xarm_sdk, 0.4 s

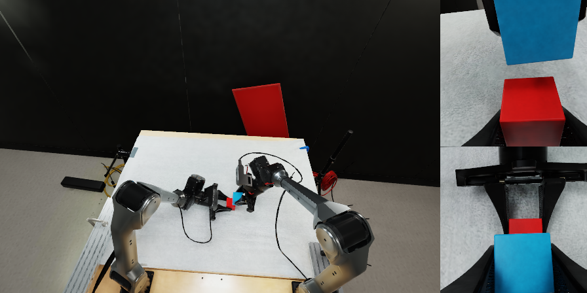R 296 -49 86, -3 56 -83, 100 2 -3, 37. L 301 -13 15, 1 -93 -36, -100 -1 -2, 37. Camera -121 18 880, 65 2 -76, 6 -100 3
right.set_servo_cartesian([295.8, -48.7, 85.7, -178.2, -33.8, 90.1])
right.set_gripper_position(318)
left.set_servo_cartesian([301.2, -13.4, 14.6, -177.2, -68.8, -92.3])
left.set_gripper_position(315)

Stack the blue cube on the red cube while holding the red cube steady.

right.set_servo_cartesian([298.8, -25.2, 64.3, -178.9, -33.2, 89.1])
right.set_gripper_position(214)
left.set_servo_cartesian([301.2, -13.4, 14.6, -177.3, -68.7, -92.2])
left.set_gripper_position(211)
